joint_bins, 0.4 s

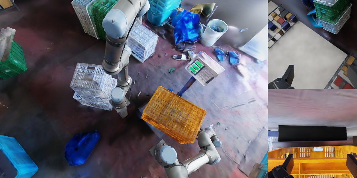R joints -111 -202 -26 -106 139 20, 531 -446 107, -28 92 -29, -96 -29 1, 88. L joints 25 -90 16 -141 47 160, 241 544 1496, 37 83 -42, -77 2 -64, 87. Camera -159 -108 1814, 27 31 -91, 76 -65 0

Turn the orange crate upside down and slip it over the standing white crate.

128 128 128 128 128 128 255 133 131 127 127 124 131 254
